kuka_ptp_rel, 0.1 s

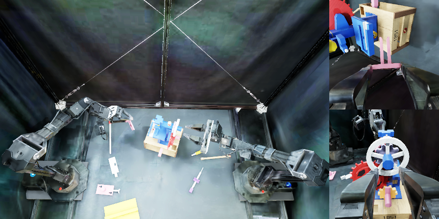R joints -39 -17 59 -31 -48 22, 179 -109 252, 28 96 1, 96 -28 0, 31. L joints 63 -8 29 125 -61 9, 249 164 209, -9 -77 -63, 15 62 -77, 43. Camera -214 21 1231, 45 -3 -89, 0 -100 3

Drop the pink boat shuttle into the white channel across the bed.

R: GRIP(32.4)
L: PTP_REL {A1 -0.52, A2 0.77, A3 -1.19, A4 -0.72, A5 -0.82, A6 7.54}
L: GRIP(31.7)
